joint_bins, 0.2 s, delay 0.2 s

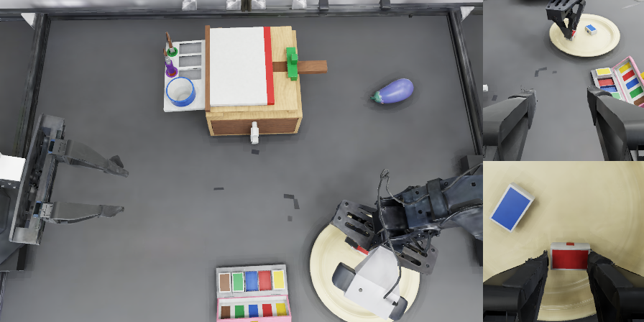R joints 8 3 46 11 36 -61, -60 -185 22, -12 7 -99, 50 86 0, 29. L joints 7 -44 70 59 -14 -54, -3 167 215, -8 -95 -31, -100 9 -1, 40. Camera -116 8 679, 30 1 -95, -1 -100 -1

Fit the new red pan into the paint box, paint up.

130 129 111 121 152 152 98 128 128 128 128 128 128 163
